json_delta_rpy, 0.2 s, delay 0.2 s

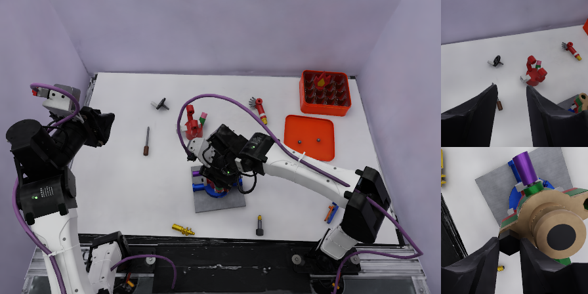R 200 14 159, 15 48 -86, 95 -30 0, 21. L 258 286 401, 95 -30 -12, -29 -95 9, 32. Camera -166 15 965, 51 0 -86, 0 -100 0

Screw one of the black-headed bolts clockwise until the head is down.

{"right": {"position": {"x": -0.1, "y": 0.0, "z": -0.6}, "rotation": {"roll": -0.1, "pitch": 0.3, "yaw": -8.1}, "grip": 0.17}, "left": {"grip": 0.35}}
